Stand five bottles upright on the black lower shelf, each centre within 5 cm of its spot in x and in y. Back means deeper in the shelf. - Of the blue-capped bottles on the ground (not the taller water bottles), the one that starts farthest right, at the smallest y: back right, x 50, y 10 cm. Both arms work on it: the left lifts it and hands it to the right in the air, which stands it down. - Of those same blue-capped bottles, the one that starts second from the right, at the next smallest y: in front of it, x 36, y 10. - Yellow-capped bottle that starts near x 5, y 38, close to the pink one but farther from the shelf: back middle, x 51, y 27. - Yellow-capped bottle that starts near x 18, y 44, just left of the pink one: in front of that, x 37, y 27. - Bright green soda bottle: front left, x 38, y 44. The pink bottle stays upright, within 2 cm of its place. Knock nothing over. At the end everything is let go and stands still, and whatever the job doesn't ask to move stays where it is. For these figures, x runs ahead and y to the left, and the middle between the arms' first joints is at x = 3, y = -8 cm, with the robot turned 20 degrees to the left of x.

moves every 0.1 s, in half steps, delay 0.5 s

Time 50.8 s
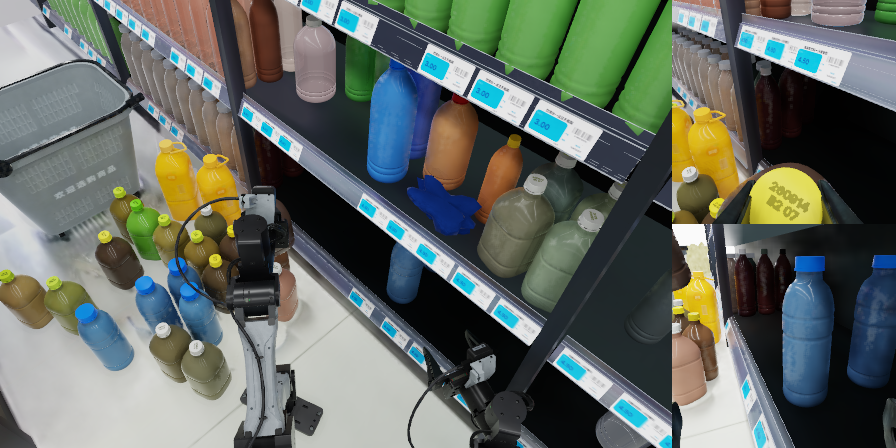C549 R558729363461495592592499539097 L468684417501512599600501499029

L569626540514532492490
L560634536511530491490
L555628532508528490490
L551614532504524491490
L544610529500522493490
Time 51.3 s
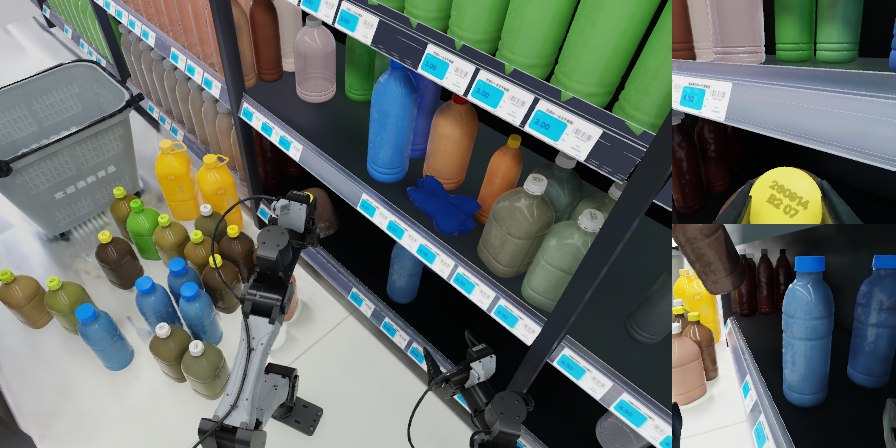C549 R558729363461495592592499539097 L489688425529489595596502471029

L529588520494516494490
L515566509489508497490
L506544501489504497490
L501528497493500497490
L499526498495498496490
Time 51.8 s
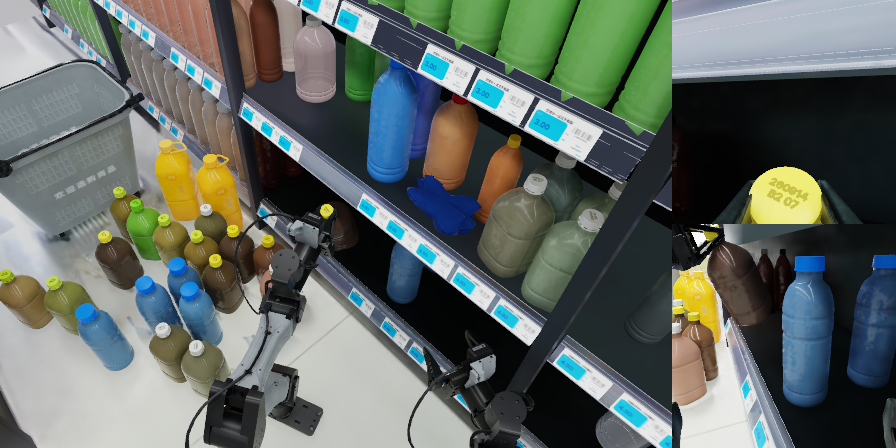C549 R558729363461495592592499539097 L499705432544469584589503455029

L497526499495498496490
L497526502492498495490
L496522505493496497490
L497510502
L497502502
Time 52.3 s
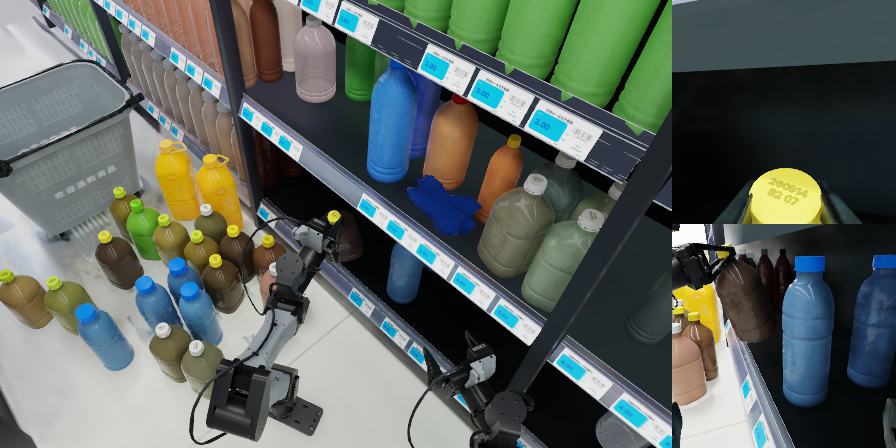C549 R558729363461495592592499539097 L503711434549470582586502449029

L497498502
hold
hold
hold
hold
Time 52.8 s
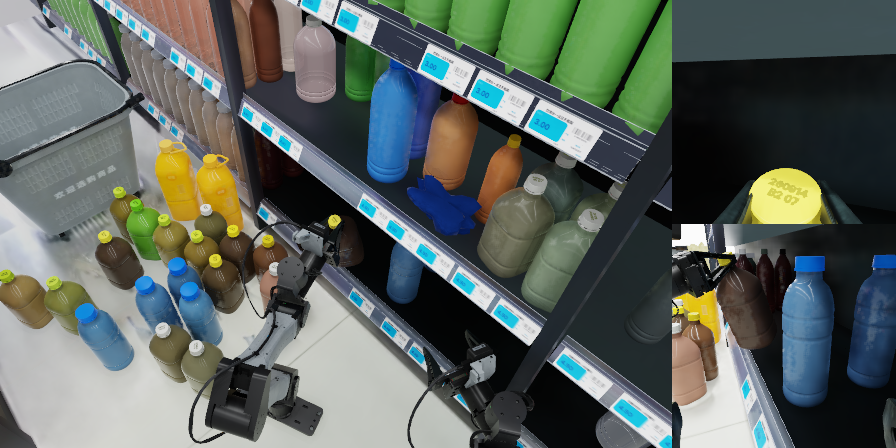C549 R558729363461495592592499539097 L503715434549472583586500449029

hold
L519502519498502501490
L538504538497504502490
L562506565493504504490
L575494583493502507490
L583468588497500507490
L585448588500498507490
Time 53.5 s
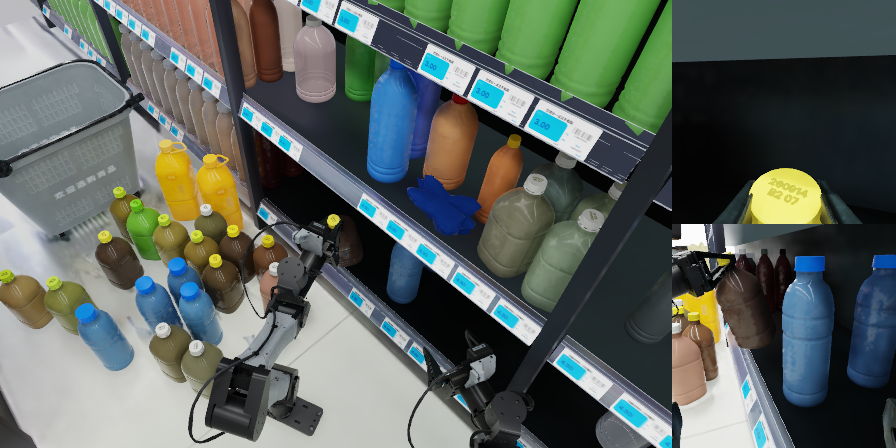C549 R558729363461495592592499539097 L502714434547471583587499450029

L588450589498496508490
L592462591495498510490
L587470592492498510490
L583470592492498510490
L572466590497498507490
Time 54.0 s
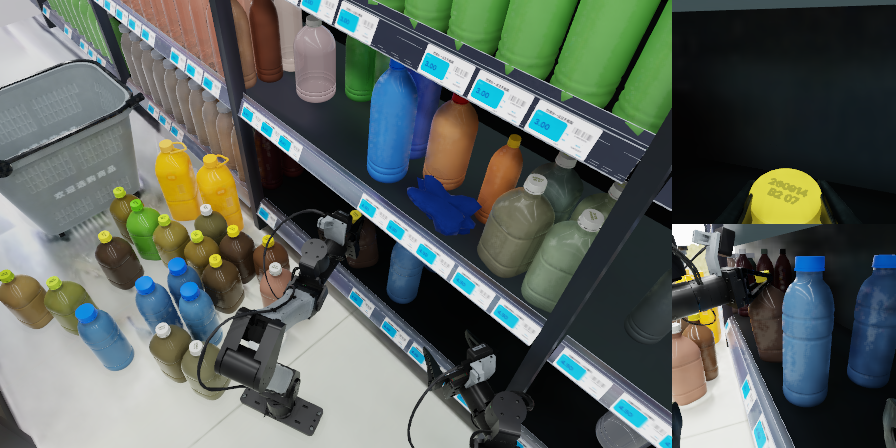C549 R558729363461495592592499539097 L518723448552485584584497447029

L564464588500498504490
L548478574502500503490
L537486560502500503490
L522500536
L514512522
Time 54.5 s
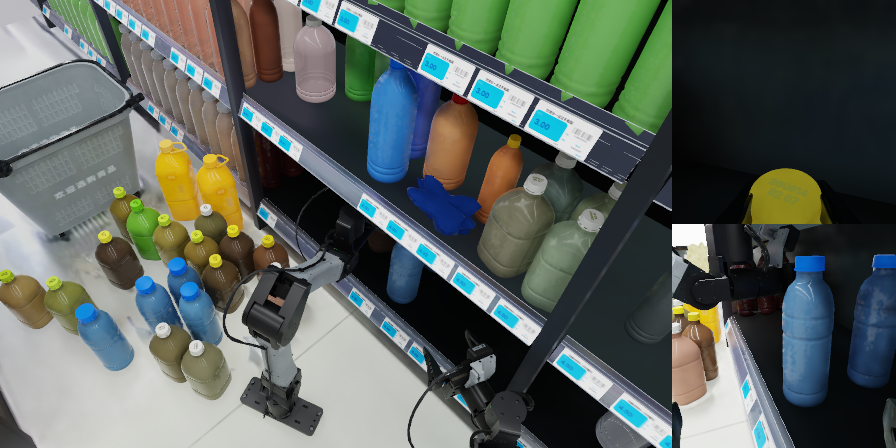C549 R558729363461495592592499539098 L537725466553500585585498447029

L510530513496502505490
L509548511491502508490
L509570511484502512490
L509590511479502515490
L509590511479502515534
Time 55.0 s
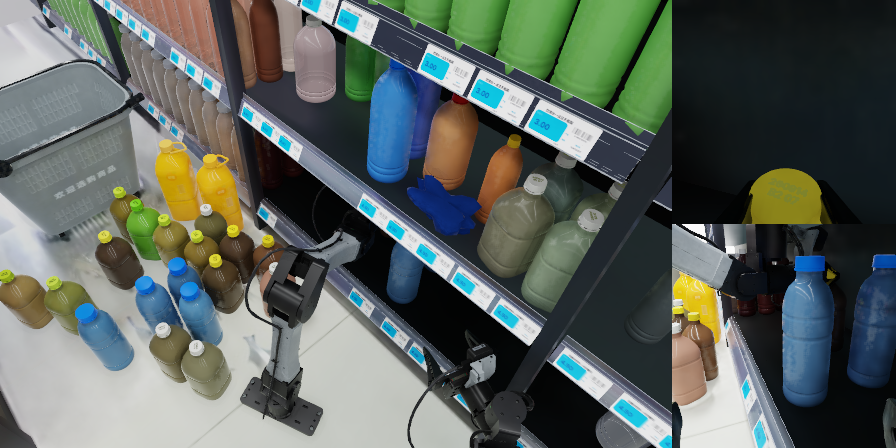C549 R558729363461495592592499539098 L545726479552501585585499448029

L509588511479502515534
L509588511479502515526
L508602509476502517500
L508606509476502517500
L508606509476502517500
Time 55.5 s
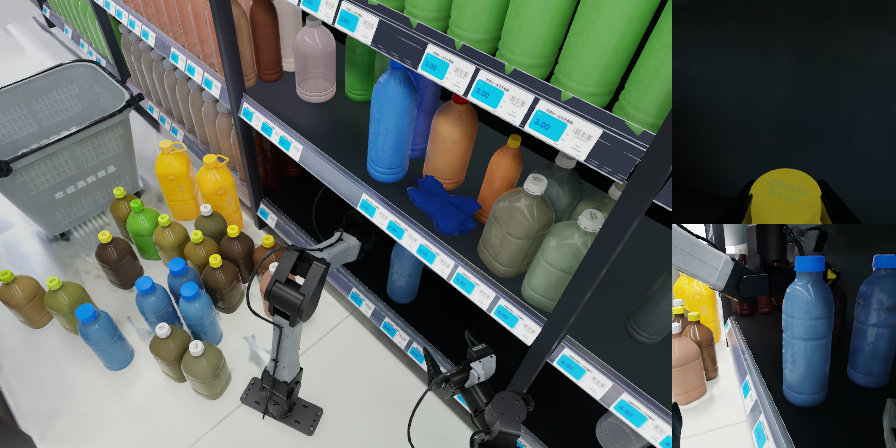C549 R558729363461495592592499539098 L545725479552500585585499448032

L493596485477502516500
L477574460482502513500
L455546424489502509500
L438522400493502507500
L426512381493500507500
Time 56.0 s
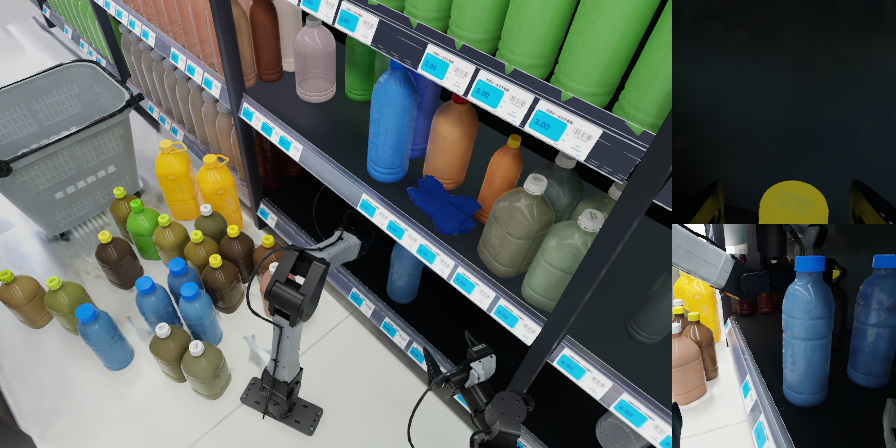C549 R558729363461495592592499539098 L545725480552499586586499448062

L419502374494496506500
L414502369494494506500
L417508370493492507500
L417514373491492508500
L416514376493492507500
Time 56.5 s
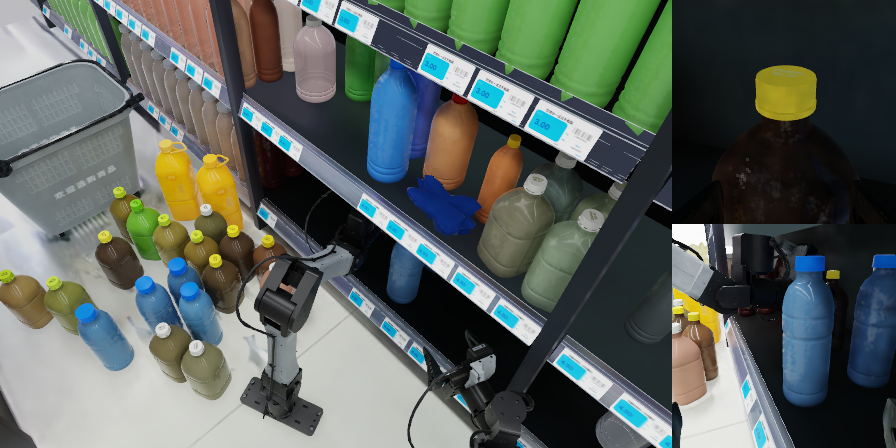C549 R558729363461495592592499539098 L539734468552510585585500448062

L401508397491484508500
L390508417488476507500
L384512461482466509500
L380522497476460508500
L381514524474456504500
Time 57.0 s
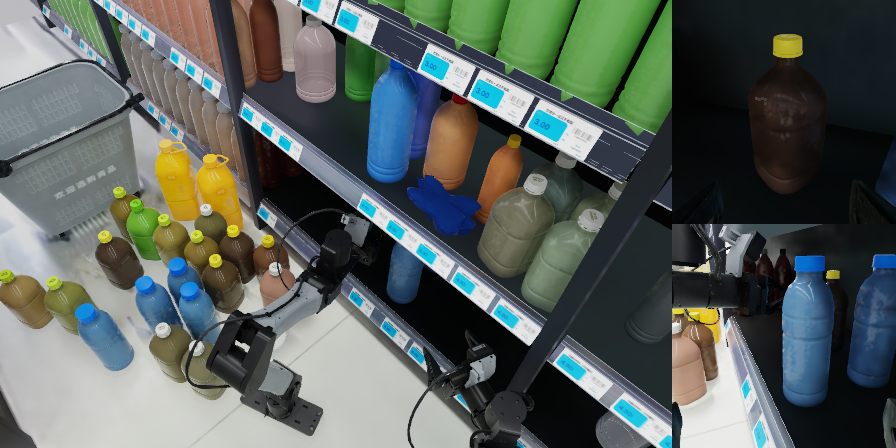C549 R558729363461495592592499539098 L522731441549514586587501450062

L389498533475458501500
L394504535472458501500
L398522533467460499500
L400534532464462499500
L399534530463462497500
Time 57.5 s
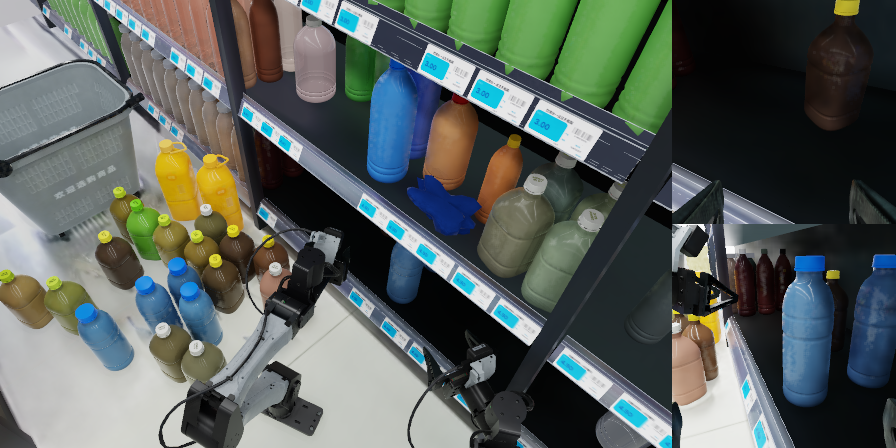C549 R558729363461495592592499539098 L500732428532527591594503466062

L403534529464464494500
L406530527464464492500
L424524521472472489500
L440522516477476489500
L466512507488486491500
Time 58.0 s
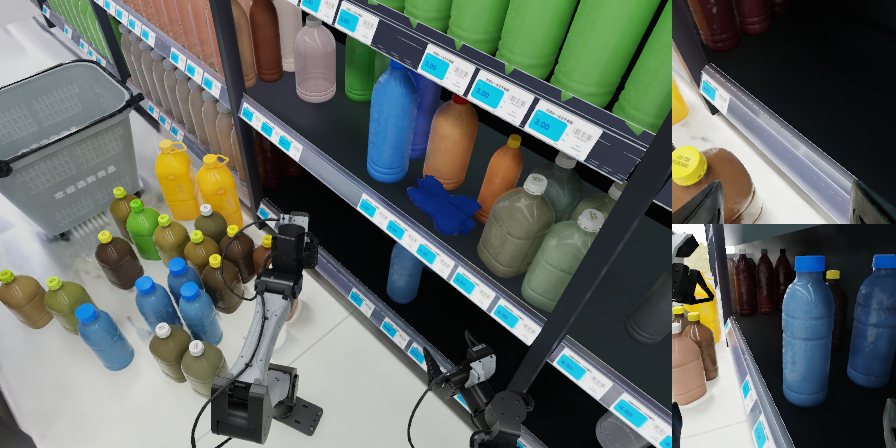C549 R558729363461495592592499539098 L476736436501549587600503497062

L487506501493494493500
L497504495496498493500
L499502494497498495500
L499504494497498495500
L499506494497498495500
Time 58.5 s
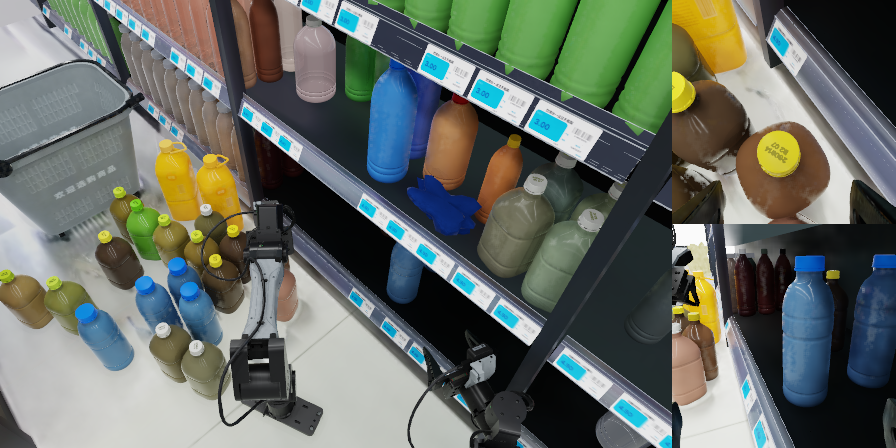C549 R558729363461495592592499539098 L459742442483567572598503519062

L498504497
hold
hold
hold
hold
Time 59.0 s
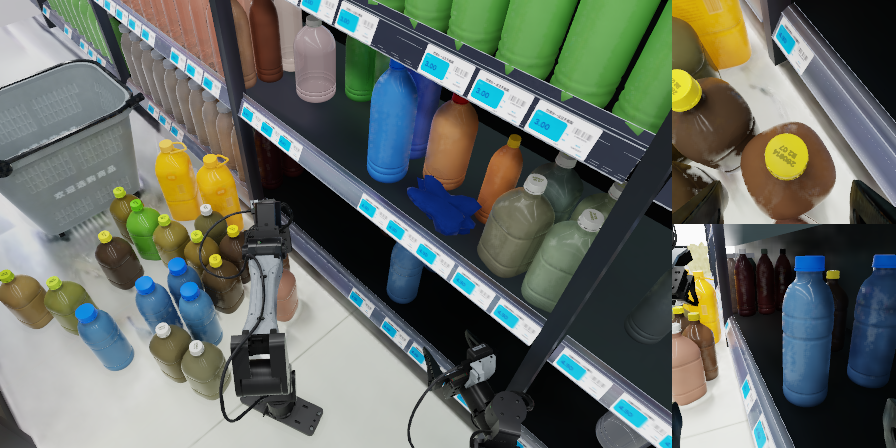C549 R558729363461495592592499539098 L458742442483568571598503521062

hold
L496524517
L494550532
L493568537
L495590526490502499500
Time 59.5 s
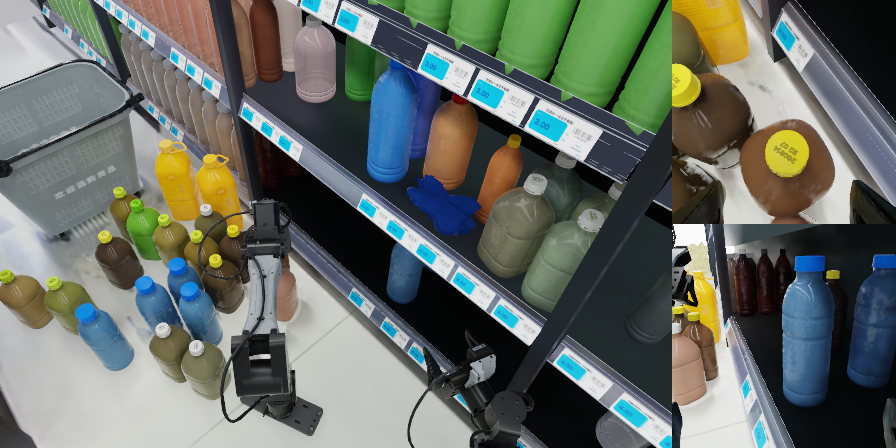C549 R558729363461495592592499539098 L458742442484569570598501521062

L496576517490502499500
L498560508493502500500
L500542500
L501536494494502501500
L500532493494502501500
L500530493
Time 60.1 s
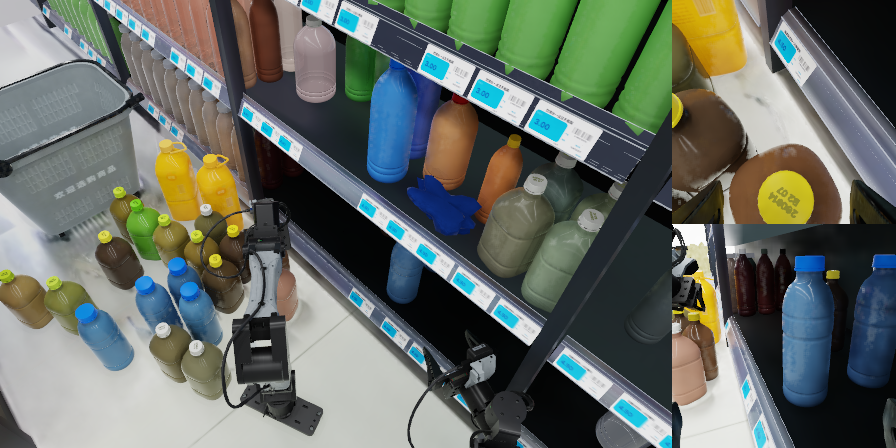C549 R558729363461495592592499539098 L456749449484567572598500522062

L500528493
L500530493494502501500
L501522494
L501512497
L502504499499502503460
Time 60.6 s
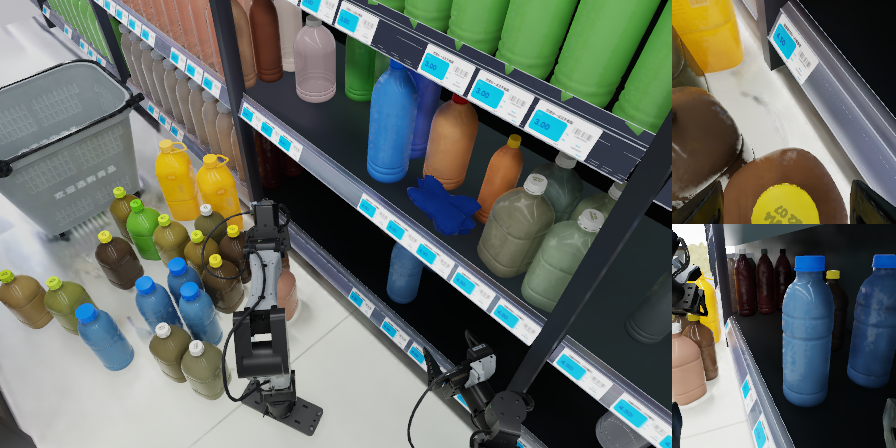C549 R558729363461495592592499539098 L456751451484568572598499522062

L502502499501500502460
L500500500500500500460
L501502497500500500471
L501500497500500500471
L499500498500500500471
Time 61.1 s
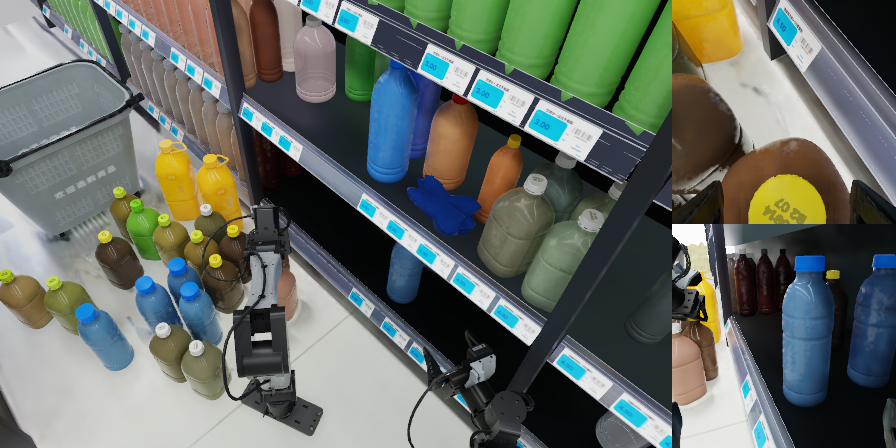C549 R558729363461495592592499539098 L456755450484569570598500521051

L500474507506500501490
L501446516510500501490
L501424521515500502490
L502402529520500502490
L501404528522500501490
L501404528523500502490
L501406525524500501490
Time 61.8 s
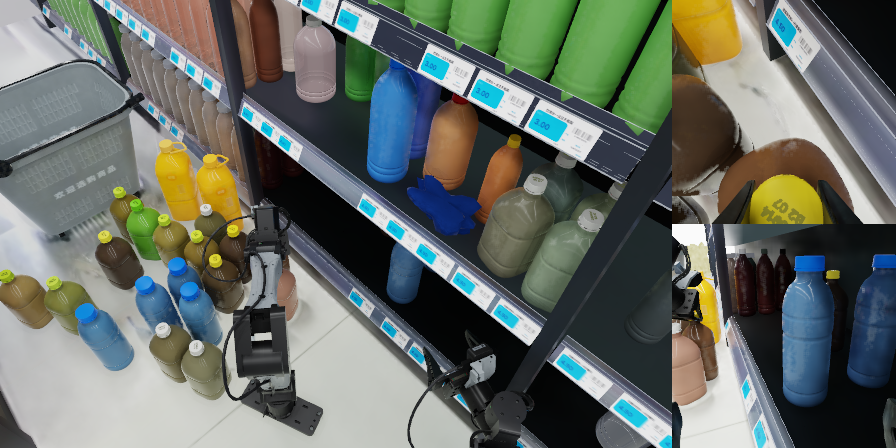C549 R558729363461495592592499539098 L456755450485569570598500521030

L501406525525500503490
L501406525527500502490
L501406525527500502490
L500406523525498503490
L499410524524498501490
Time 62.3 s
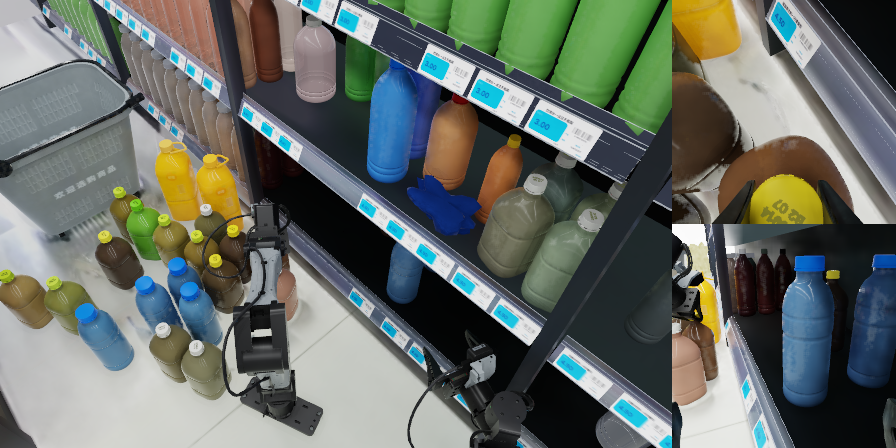C549 R558729363461495592592499539098 L456755450485572568598501521030

L499420522524498501490
L498438515520498502490
L499462506513498502490
L499476498507498500490
L498464497500498500490
L499448494496500500490
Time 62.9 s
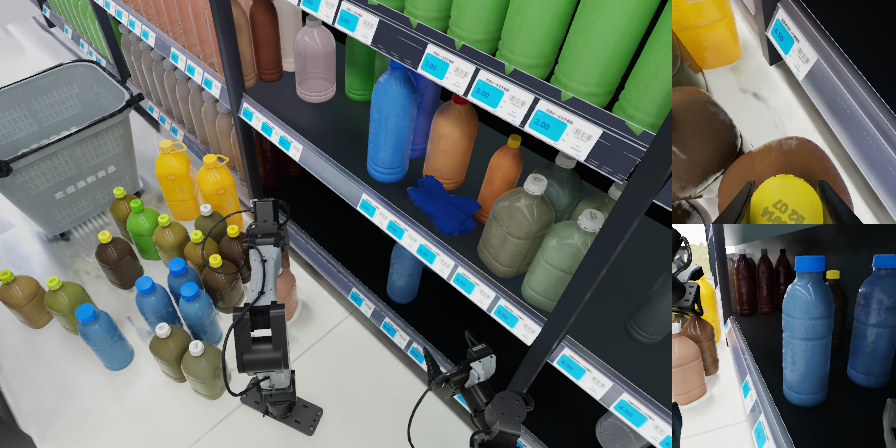C549 R558729363461495592592499539098 L456750452485569570598500521030

L500416496493500500490
L500398500491500501490
L500380512498500501490
L499378522507500503490
L498382523515500505490
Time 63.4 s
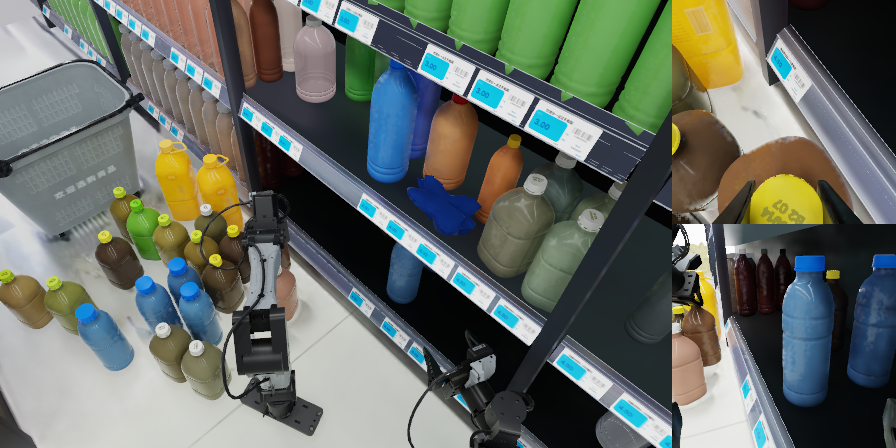C549 R558729363461495592592499539098 L457743452485567573598500521030

L495384519523500507490
L503392512529502508490
L511398507530506510490
L539442483530520510490
L563474461534530509490
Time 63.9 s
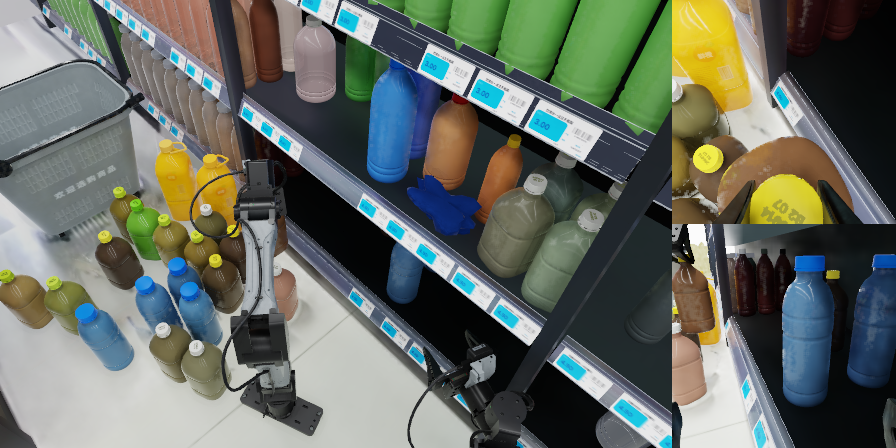C549 R558729363461495592592499539098 L457713451484564575598499521030

L582506435536540508490
L594532423529546505490
L601546431526550505490
L602550441525550503490
L605558454524552501490
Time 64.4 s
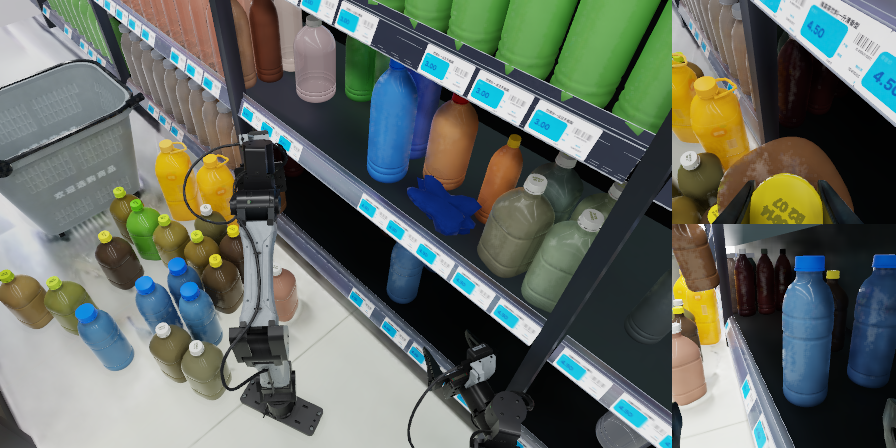C549 R558729363461495592592499539098 L460688450485540590598498517030

L605560461526550500490
L600588487525548499490
L596618511522546498490
L584648540512540500490
L579668559501536502490
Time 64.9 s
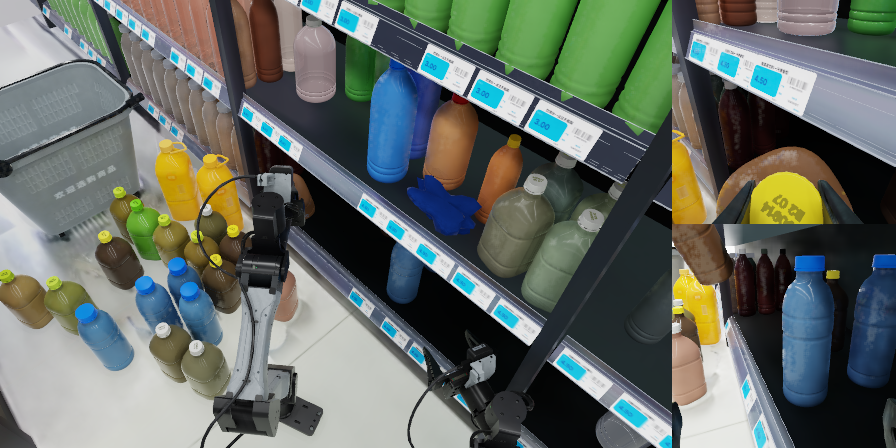C549 R558729363461495592592499539098 L477685431509509599600498491030

L568660561495532503490
L564646554492530503490
L547612534489524505490
L532580520487516506490
L520556509489512505490
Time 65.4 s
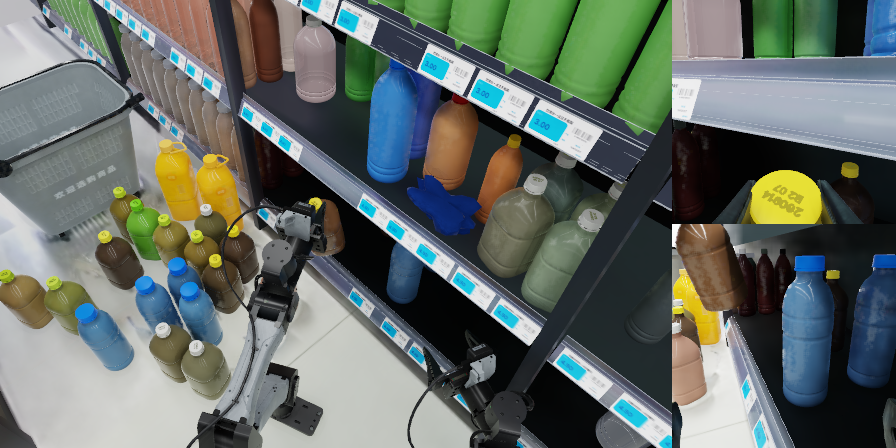C549 R558729363461495592592499539098 L493694427535477591593500464029

L514542508492508503490
L511544510490506504490
L512546511491504505490
L509544511491504505490
L506536510492502503490
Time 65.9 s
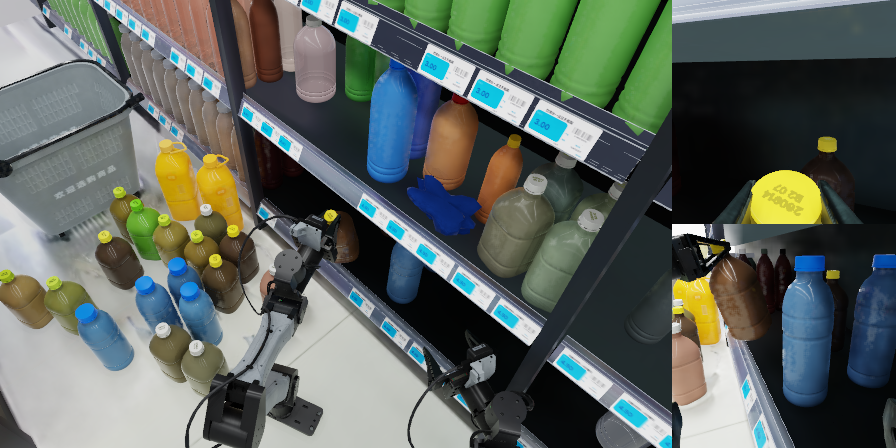C549 R558729363461495592592499539098 L501709433546476585588500452029

L505518504
hold
L499492498
L499492498
L499496498
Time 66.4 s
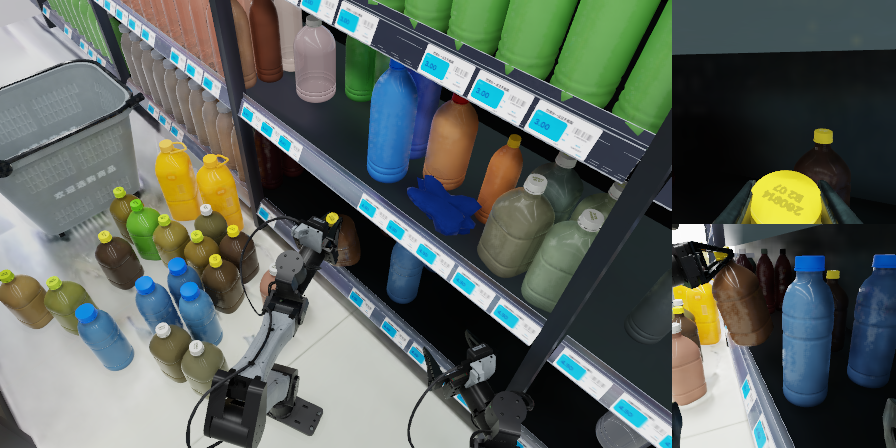C549 R558729363461495592592499539098 L502713434548478585587499451029

L499496498
L499496498
L499496498
hold
L499496498
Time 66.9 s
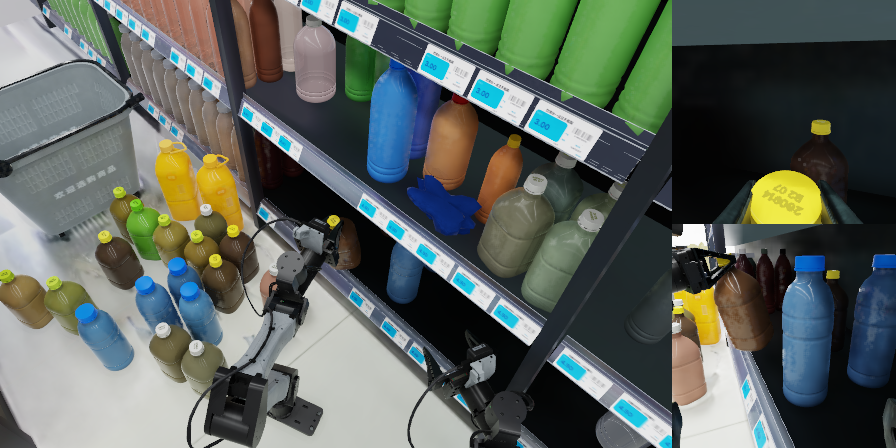C549 R558729363461495592592499539098 L502715434549479585586499450029

L497496499
L497496499
L515500521498498501490
L532502541
L555508570493496504490
L564504588491492508490
L562492589487490513490
L555482586483488515490
L541480571487488513490
L534486559490490511490
L520500540497494507490
L510512527502496503490
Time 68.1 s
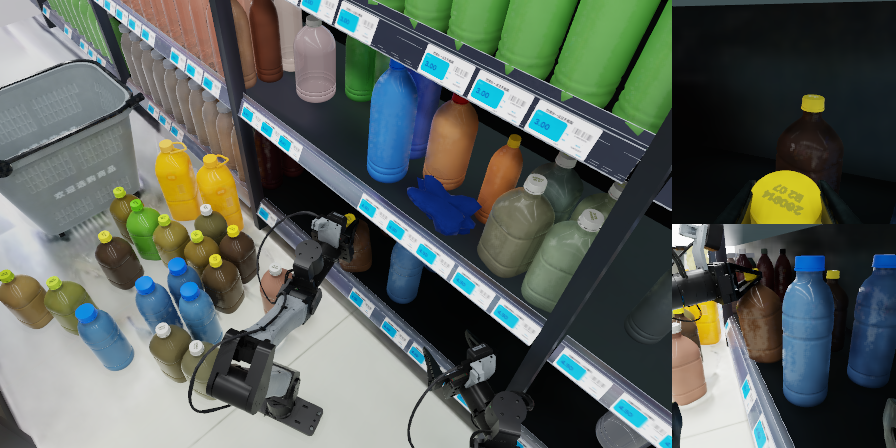C549 R558729363461495592592499539098 L513723444551491585586497448029

L506526517499498506490
L505542511492498510490
L504560510484500512490
L504578510479500515490
L504576510481500514534
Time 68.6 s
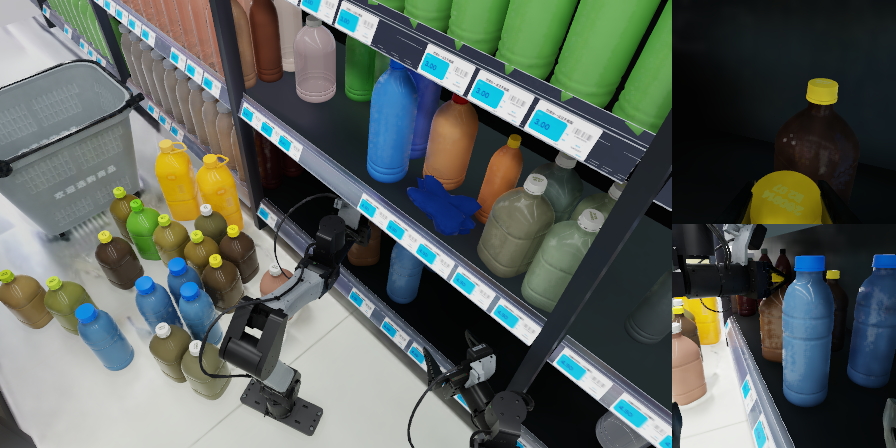C549 R558729363461495592592499539098 L521725454548504588588498452029

L503574508481500514534
L503578508481500514526
L503592508477500516500
L503594508476500517500
L503598508476500517500
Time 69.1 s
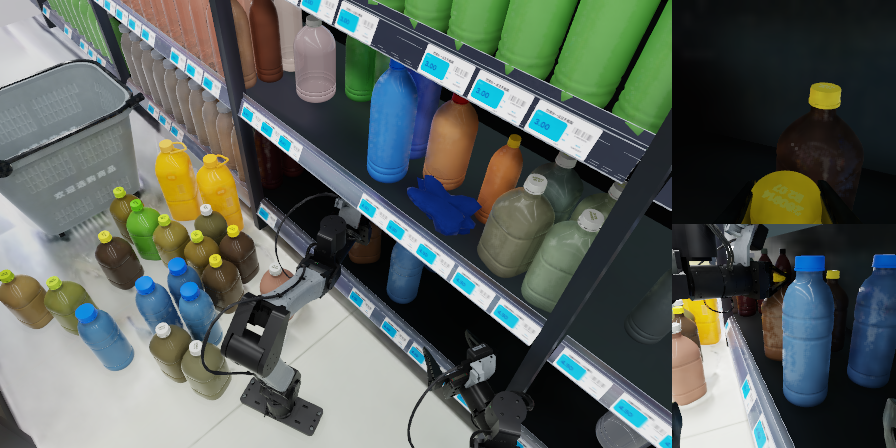C549 R558730363461495592592499539098 L522725455547503588588498453033

L489588483477500516500
L475572456481500512500
L458546420486496508500
L446514397493494504500
L430500391494480506500
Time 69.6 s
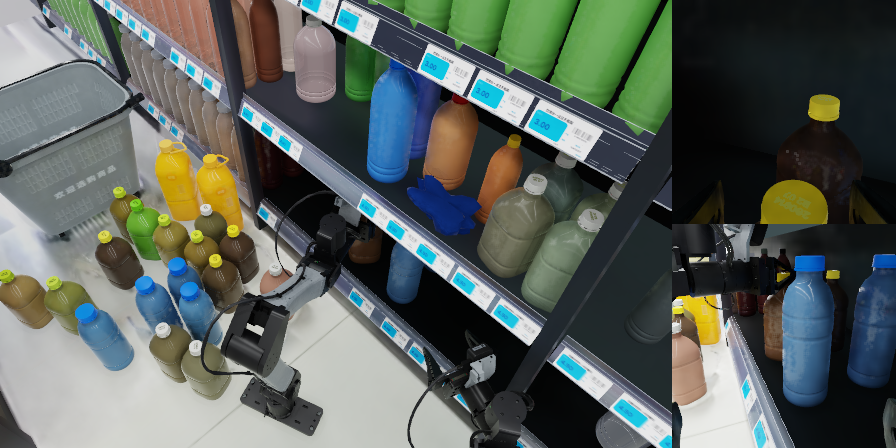C549 R558729363461495592592499539098 L522724456547502588588499453062

L420498394491468508500
L387498443490458506500
L357498492489448502500
L343506531487446501500
L348496540489452497500
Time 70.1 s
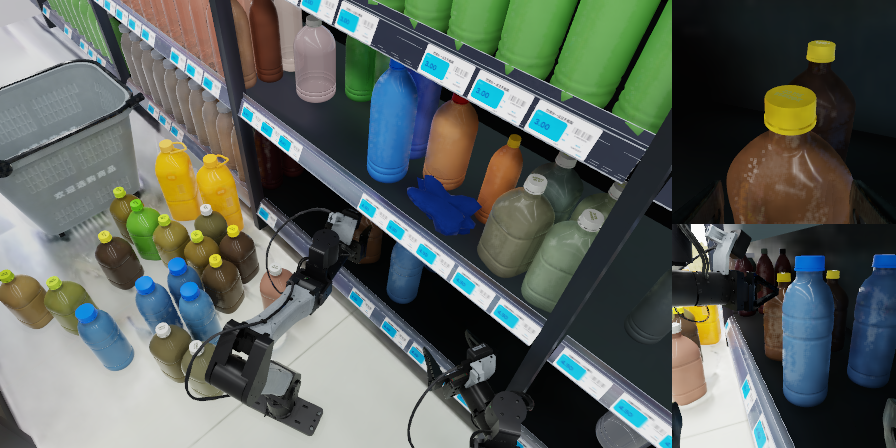C549 R558729363461495592592499539098 L515730442545512588589500455062

L355490543490458495500
L365502541485466495500
L373512546481470495500
L376520551478470495500
L376518551480472494500
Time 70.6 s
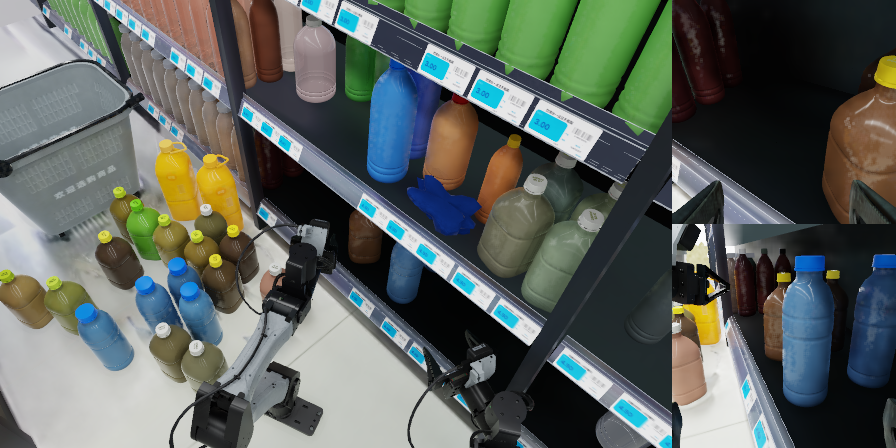C549 R558730363461495592592499539098 L489727434516518597599503483062

L372520548479470492500
L369516543481470493500
L368520544483470492500
L365528544482472490500
L364532542481472488500
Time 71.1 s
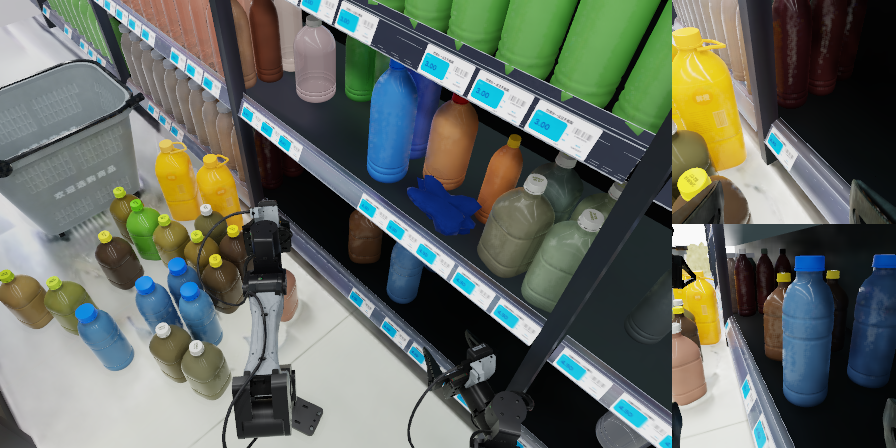C549 R558730363461495592592499539098 L456726444483527595599501517062

L363530545483470487500
L364528546485468488500
L360528547484466486500
L355530543484462486500
L353530539486460485500
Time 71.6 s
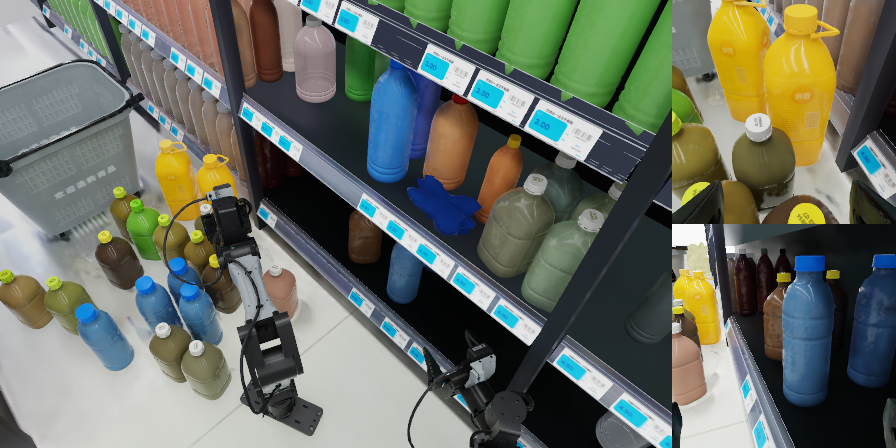C549 R558730363461495592592499539098 L426729454461539584591501541062

L353530537489460486500
L365528532490462487500
L376528527492464486500
L396528522493468488500
L407526517495470489500
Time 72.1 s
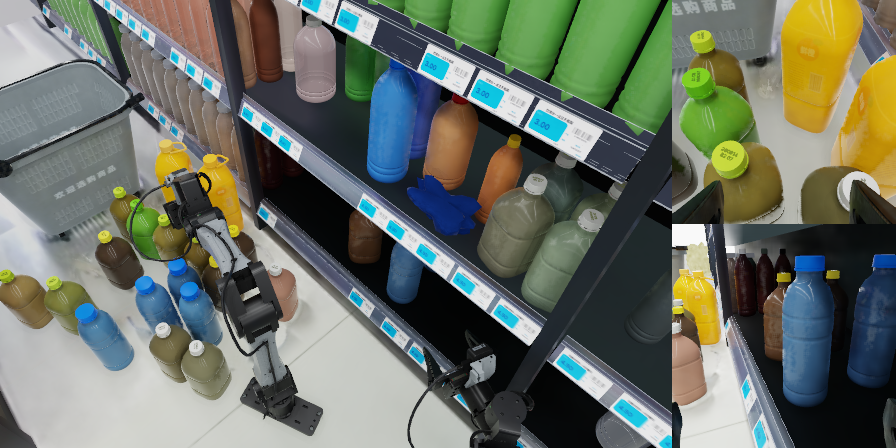C549 R558730363461495592592499539098 L398733465448551569581502559062

L438524506497478492500
L461522498500486496500
L480522491497490495500
L488520491497492495500
L488526491497494495500
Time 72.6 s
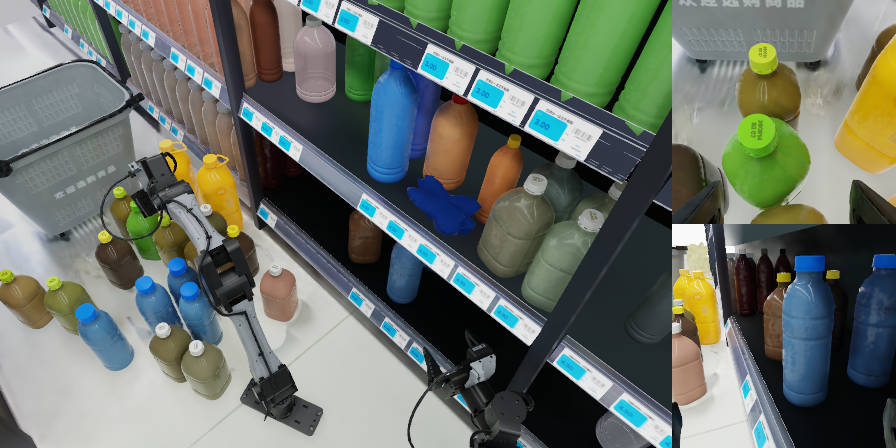C549 R558730363461495592592499539098 L374736473440560553567502574062

L489532493496494493500
L490532495496496493500
L492528495497496495500
L496510498
hold
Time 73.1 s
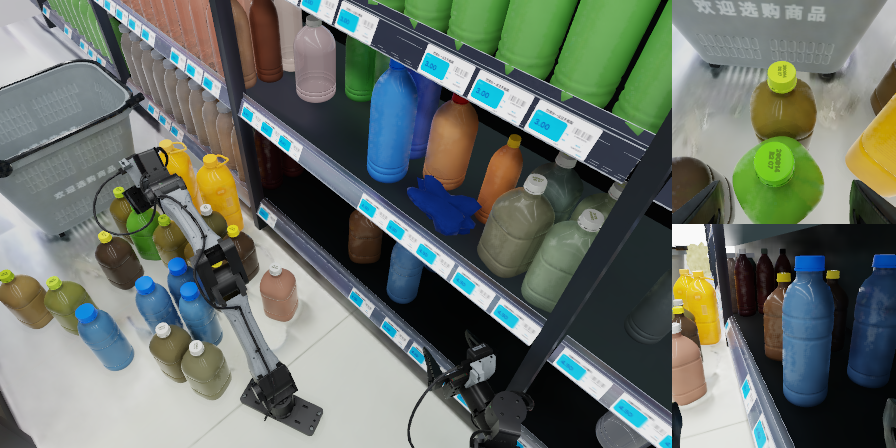C549 R558730363461495592592499539098 L369735475437559550563501578062

hold
hold
L499498498505504509500
L496496498512508516500
L493504497513510520500
